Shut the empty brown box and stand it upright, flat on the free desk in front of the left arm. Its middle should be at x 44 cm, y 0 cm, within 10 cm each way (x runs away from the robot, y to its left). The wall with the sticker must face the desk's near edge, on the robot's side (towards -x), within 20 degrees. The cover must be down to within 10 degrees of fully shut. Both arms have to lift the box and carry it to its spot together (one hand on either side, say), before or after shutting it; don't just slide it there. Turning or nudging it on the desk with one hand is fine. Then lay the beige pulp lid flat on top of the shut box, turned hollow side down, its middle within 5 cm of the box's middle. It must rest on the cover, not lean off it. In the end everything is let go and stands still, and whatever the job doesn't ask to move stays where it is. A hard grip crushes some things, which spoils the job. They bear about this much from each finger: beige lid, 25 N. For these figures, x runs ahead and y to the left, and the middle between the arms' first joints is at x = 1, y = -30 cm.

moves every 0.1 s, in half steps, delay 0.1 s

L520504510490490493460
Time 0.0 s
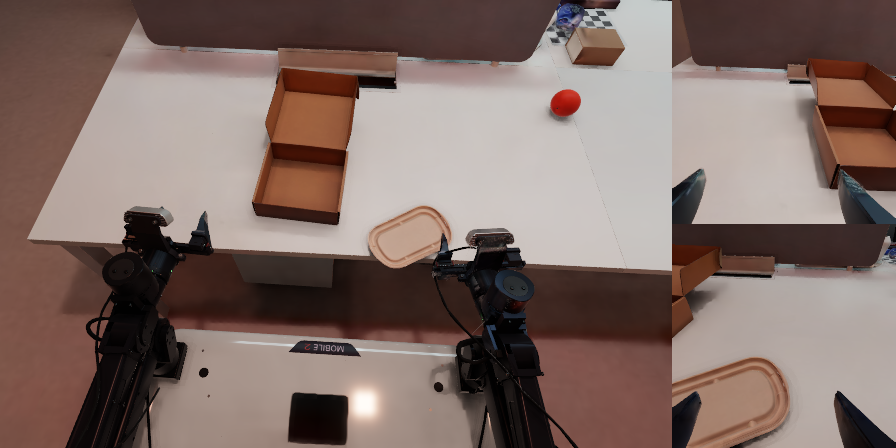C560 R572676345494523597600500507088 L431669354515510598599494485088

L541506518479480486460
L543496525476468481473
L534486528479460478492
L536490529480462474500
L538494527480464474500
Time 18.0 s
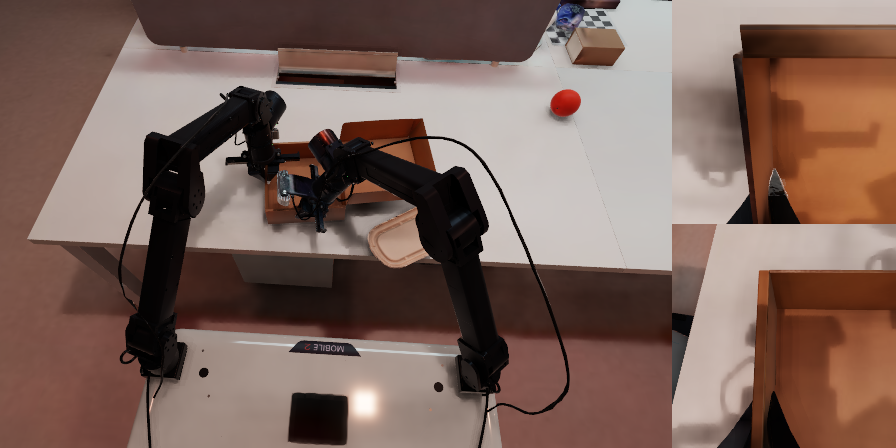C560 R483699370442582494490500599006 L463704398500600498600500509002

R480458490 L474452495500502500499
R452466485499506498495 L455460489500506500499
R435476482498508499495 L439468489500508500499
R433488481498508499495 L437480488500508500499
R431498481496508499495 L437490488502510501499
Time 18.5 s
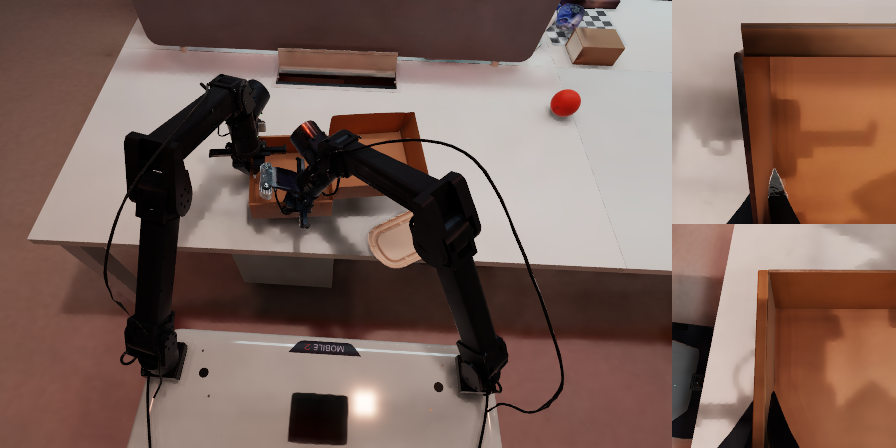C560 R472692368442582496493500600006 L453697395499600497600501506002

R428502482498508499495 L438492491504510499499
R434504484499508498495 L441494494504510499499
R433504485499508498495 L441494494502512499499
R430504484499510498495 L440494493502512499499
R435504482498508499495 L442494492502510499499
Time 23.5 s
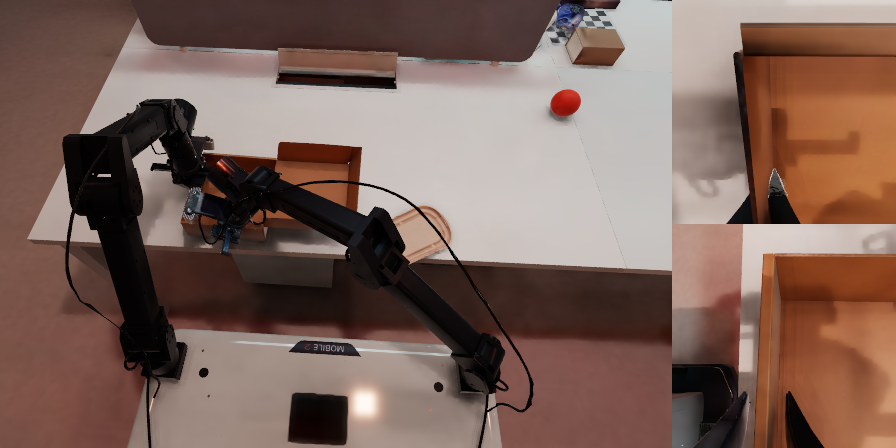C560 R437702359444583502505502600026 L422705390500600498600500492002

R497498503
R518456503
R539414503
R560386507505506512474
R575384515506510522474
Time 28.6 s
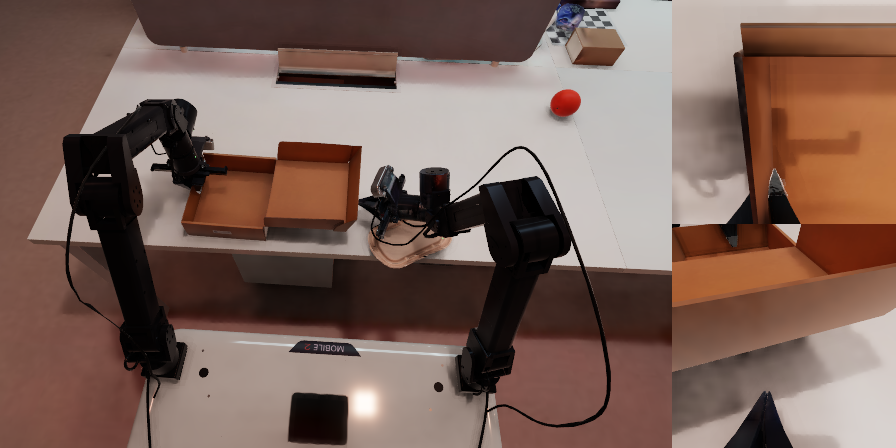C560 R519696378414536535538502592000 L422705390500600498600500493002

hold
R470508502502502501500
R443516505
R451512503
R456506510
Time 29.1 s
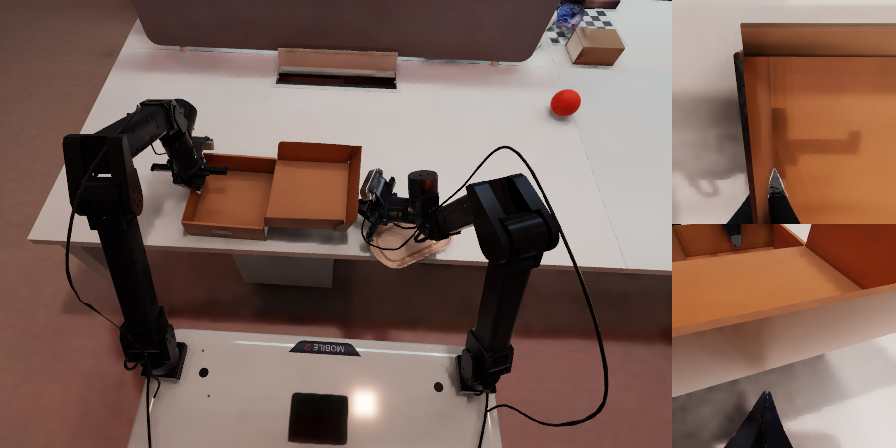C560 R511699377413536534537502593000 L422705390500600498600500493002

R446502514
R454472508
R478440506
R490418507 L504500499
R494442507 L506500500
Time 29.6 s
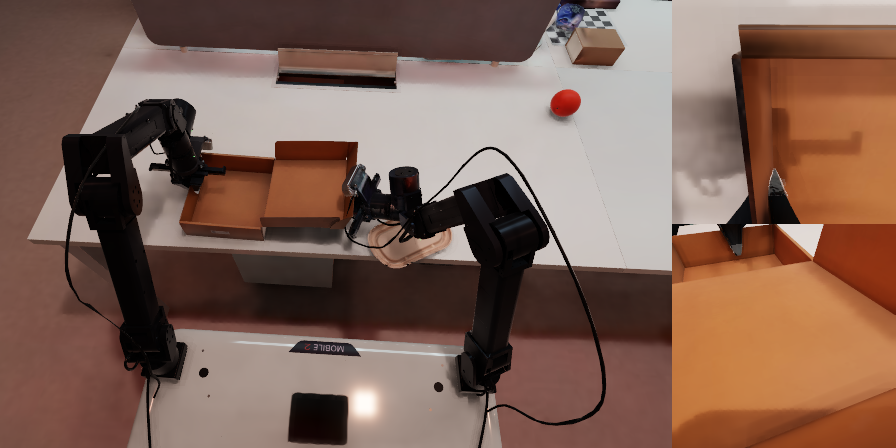C560 R503691379414536536539501592000 L421705390499600498600501493002

R487450501 L504500499
R482442499
R474420503
R468420503
R464432502
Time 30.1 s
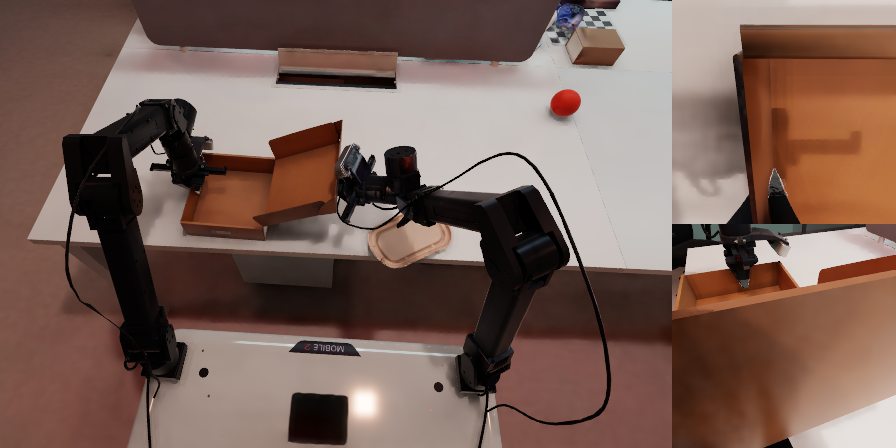C560 R498677379413535535538501592000 L421705390500600498600500493002

R462434504
R453436504
R449440504
R447444504
R440454506
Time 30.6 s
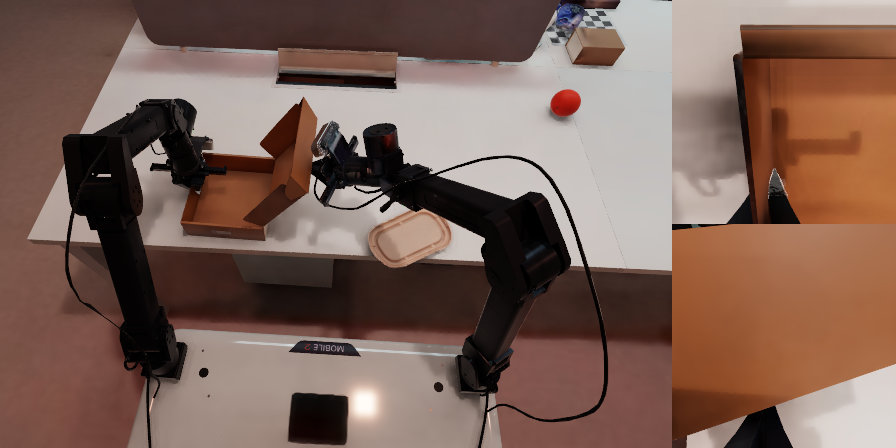C560 R485662380413535535538500593000 L421705390500600498600500493002

R436466507
R432472506
R429480507
R427486509
R427492509
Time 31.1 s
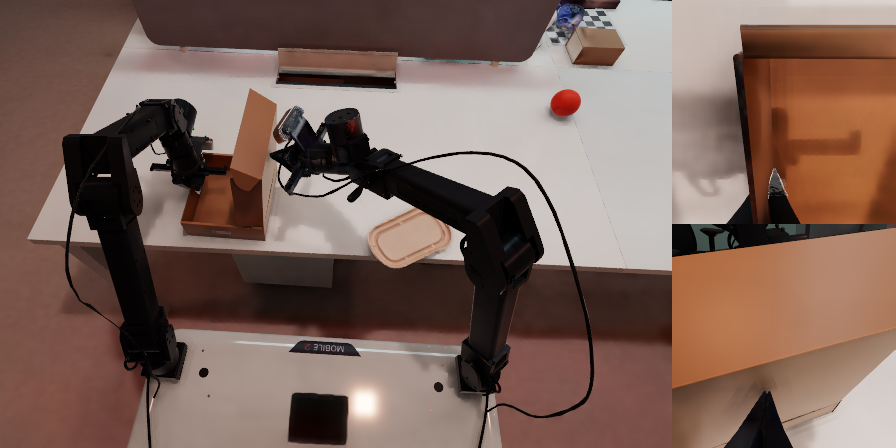C560 R469658381414536535538501593000 L421705390500600498600500493002

R457494507
R486496504 L500500500500500500525
R502494507 L500500500500500500525
R504492507 L500500500500500500518
R502494507
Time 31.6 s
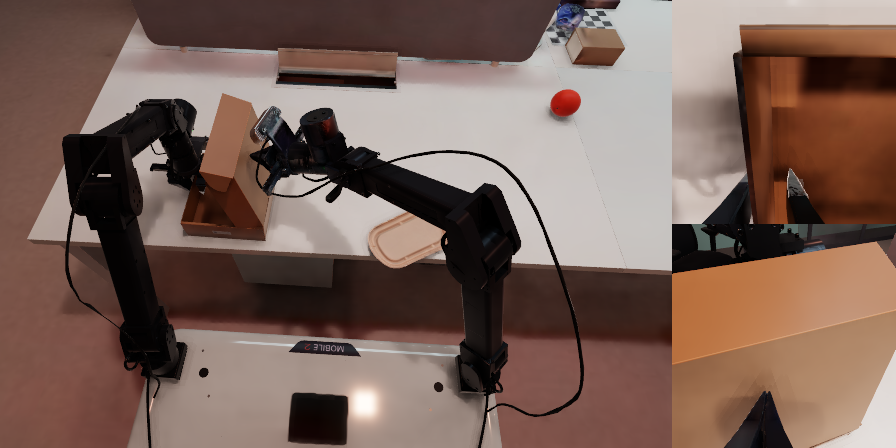C560 R462658380414537534537501593000 L421705390500600498600500493025

R502494507
R502492507
R502492507
R502492507 L498470499
R503494505 L494440500
R503494505 L491418502
R503494505 L494442500
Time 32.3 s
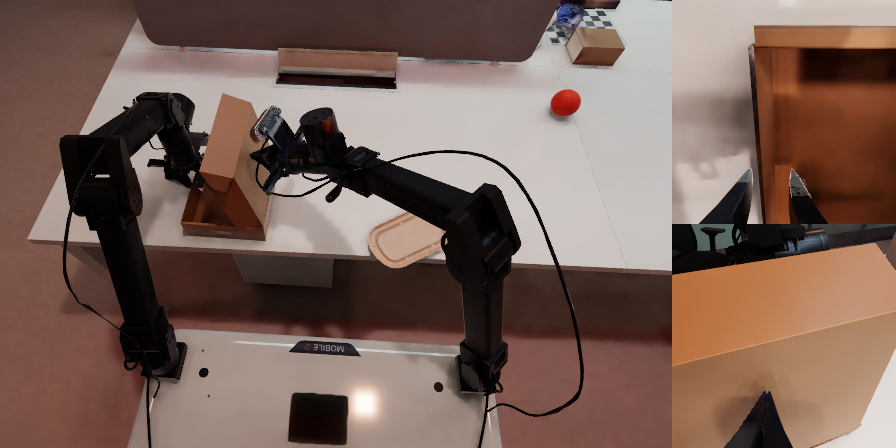C560 R462658380414537535538501593000 L421697390500600498600500493025

R478504506499506496500 L472460488504494499500
R454514508498508493500 L450466480508488500500
R443524505496506491500 L435458480512484501500
R446530501495504488500 L434462484514482502500
R453530505495506488500 L432470483514484502500
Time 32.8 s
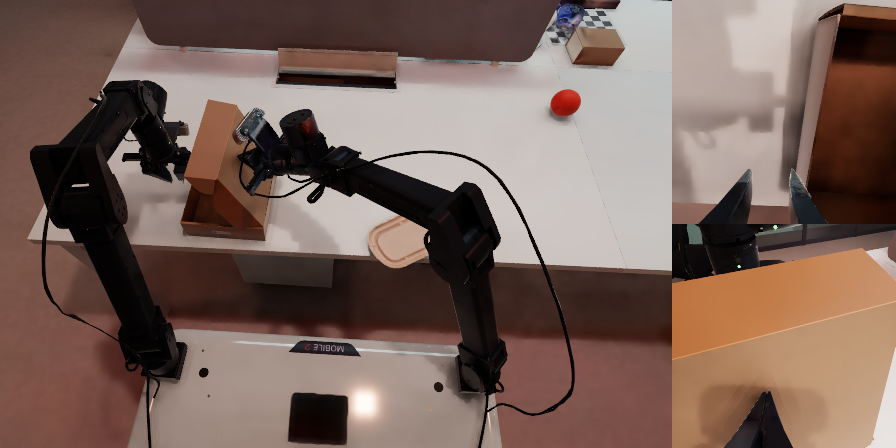C560 R453662381417542536540501592000 L411689386500600503600500503025

R455532506494508490500 L429472480514482502500
R471522506498506493500 L451478488512488503500
R474528503498506493500 L453478491512490501500
R470534504498506493500 L444476486514488502500
R465546507496508491500 L427470479516482502500
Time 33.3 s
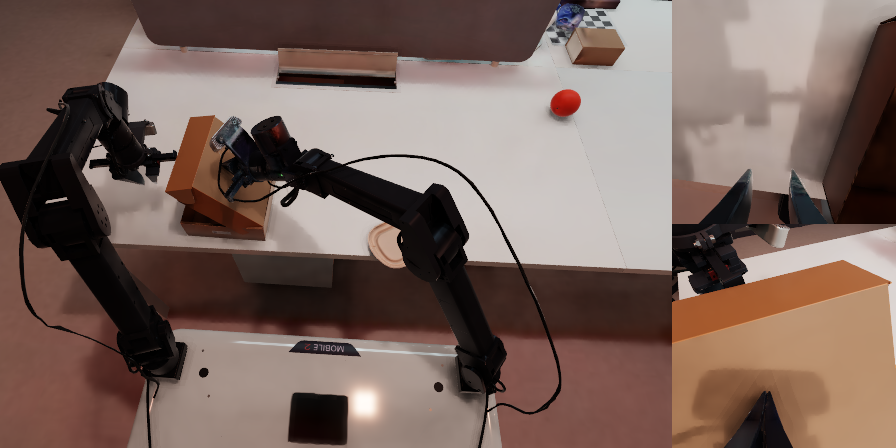C560 R444669382421548539544500590000 L398684381499599511599499515025

R477536502496504491500 L449478490512488503500
R479540502496506491500 L479490500506496502500
R474546503498508493500 L498496506
R478552506496508493500 L500496506
R483552501496504493500 L499496504
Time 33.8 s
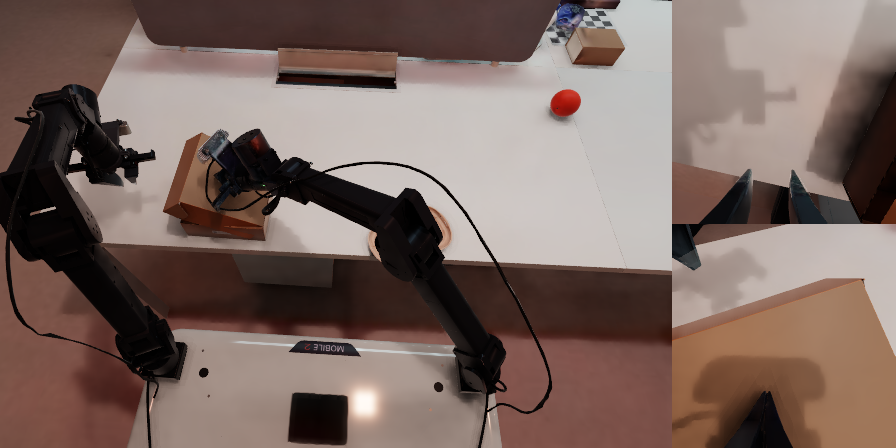C560 R438683382427555540548500588000 L391682379497599514598500521025

R489536503497502495500 L499496504
R492526506 L499496504
R495522505499502496500 L499496504
R496510505 L499496504
R499506504 L499496504
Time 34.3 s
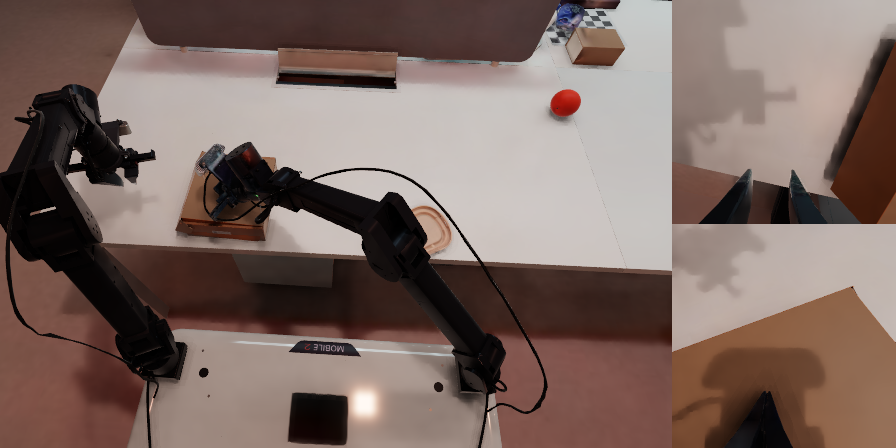C560 R436690382429559539548501588000 L391682379497599514598500521025

R499508502 L499496504
R497512503 L499496504
R497516503 L499498504
R499516502501502498500
R499514502
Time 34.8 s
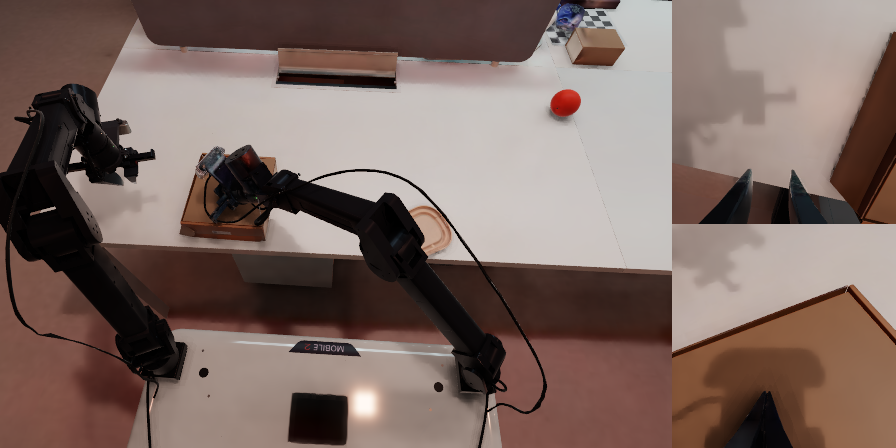C560 R435692383429558539548500588000 L391682380497599515598500521025

R502514501
R502514501
R504514499
R504514499
R504514499
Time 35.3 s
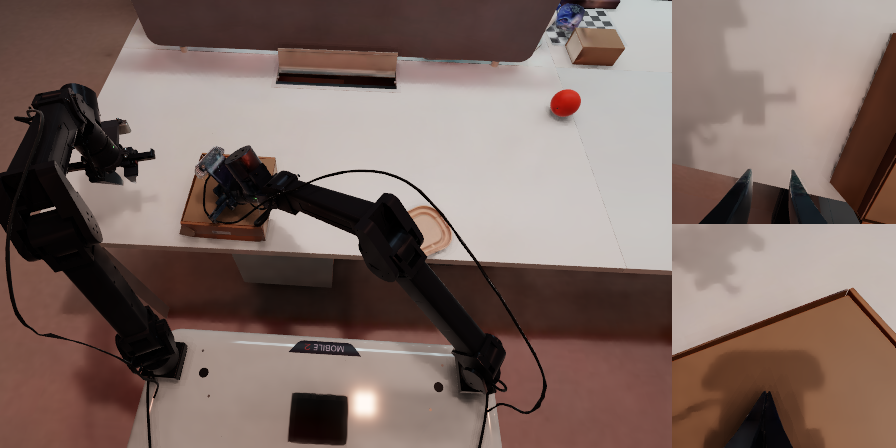C560 R435692383428557540548500588000 L391682380497599515598500521025

R504514499
R505514497
R505514497
R504514499
R504514499
R505514497
R505514497
R504514499
R505514497
R505514497
R505514497
R505514497
R505514497
R505512497
R503512497
R503512497
R505512497
R505512497
R505512497
R505512497
R503512497
R534482489497500495524
R564452480497500495524
R578452474495506488517
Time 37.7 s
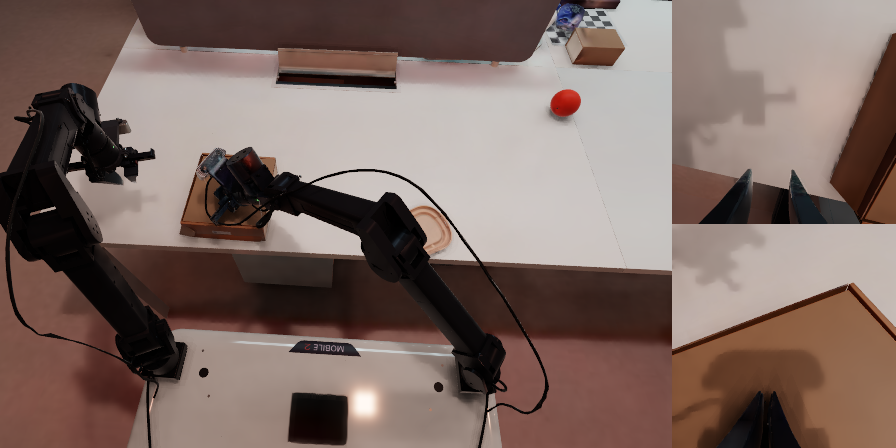C560 R440692379431561538548501587021 L391682380497599515598500521025

R575450486497514487500
R550454493502512492500
R549468489501514488500
R559480483499516483500
R549478487498516485500
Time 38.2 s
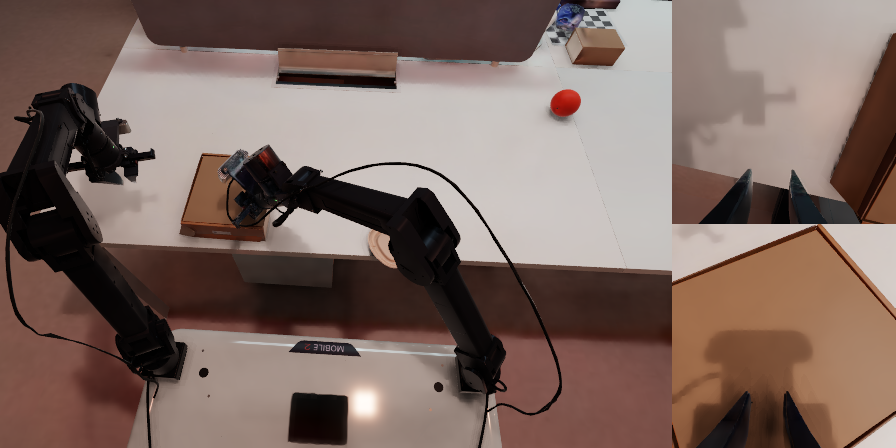C560 R457690375446573541557496582023 L391682380497599515598500521025

R549476487499516487500
R559480483498518485500
R549480487497516487500
R551480487498518485500
R561482484499520483500
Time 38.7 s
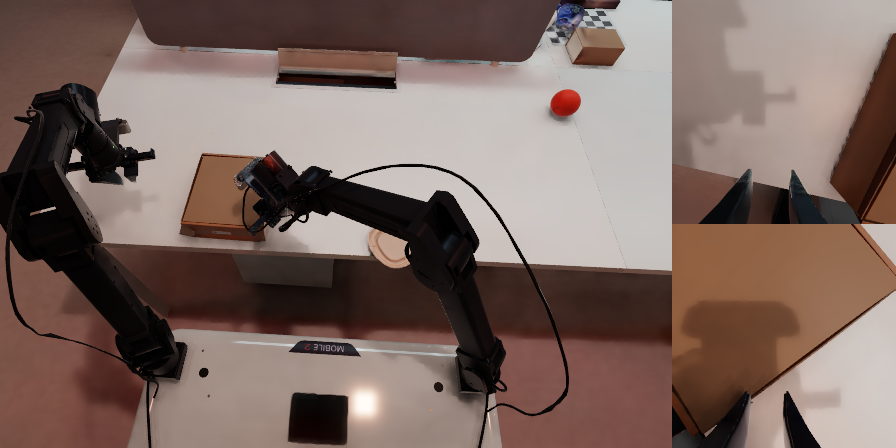C560 R470691370463583543565490575023 L391682380497599515598500521025

R552482485500516485500
R551482487498516485500
R559486483497520482500
R552484485498518485500
R554484486499518483500
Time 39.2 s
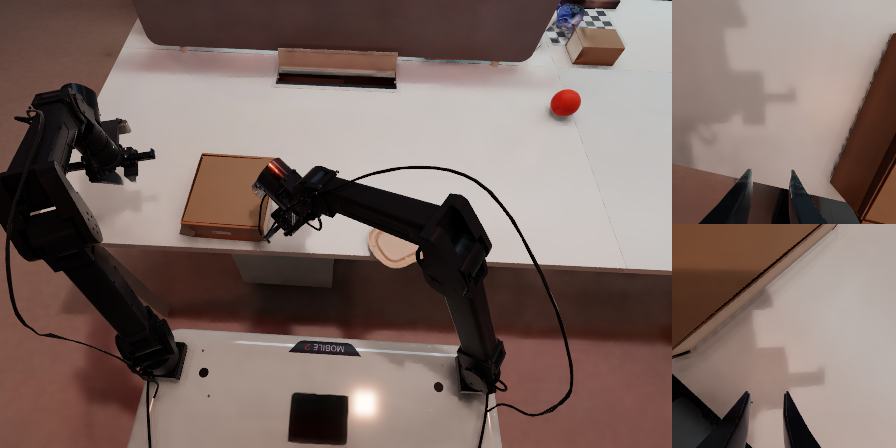C560 R484691364485590541572482567023 L391682380497599515598500521025

R561488484499518481500
R554488486500516484500
R554488484499518483500
R561488484497520482500
R554486486498516485500
